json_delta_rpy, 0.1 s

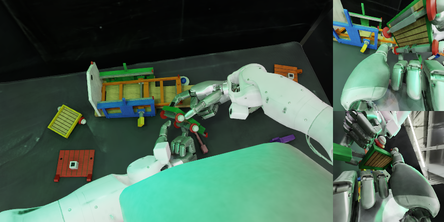R 430 -32 150, -62 79 -2, -54 -40 74, 68, tips -55 -58 201, -57 -145 201, -25 -78 97, -5 -81 92, 14 -86 82. L 425 -18 94, 96 -27 1, -22 -84 -50, 37, tips -49 72 197, -48 117 197, -27 76 99, -5 78 94, 13 84 84. Camera 159 60 799, 41 -7 -91, -17 -98 0

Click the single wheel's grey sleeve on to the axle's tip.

{"right": {"grip": 0.58}, "left": {"position": {"x": -5.5, "y": 2.0, "z": 0.0}, "grip": 0.42}}
